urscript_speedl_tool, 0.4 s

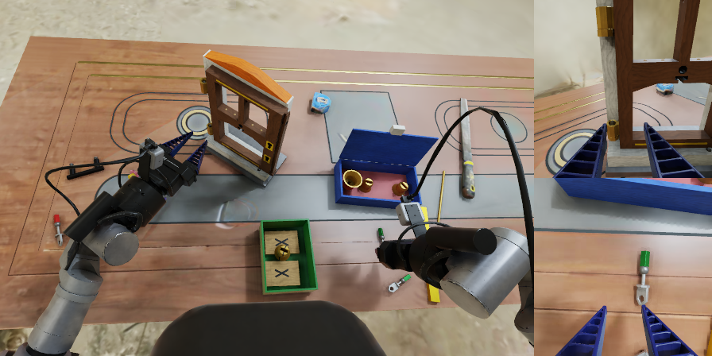R 341 664 145, -6 93 36, 99 2 10, 38. L -110 586 377, 54 -3 84, 84 0 -54, 41. Camera 723, 8 90 43, 100 -9 0

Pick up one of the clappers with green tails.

speedl(in_tool([-0.006, 0.031, 0.006, -0.10, -0.04, 0.17]), a=5) # right
rq_move(163) # right
speedl(in_tool([0.000, 0.000, 0.000, 0.00, 0.00, 0.00]), a=5) # left
rq_move(153) # left
